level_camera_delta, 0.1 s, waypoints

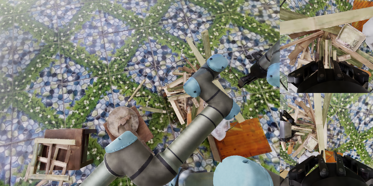R 538 720 246, 7 98 -17, 93 0 38, 42. L 321 849 265, 3 100 -4, 22 -4 -98, 28. Camera 1180, 0 96 27, 100 0 0

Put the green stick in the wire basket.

R500501500499500500499 L500496500500500499501
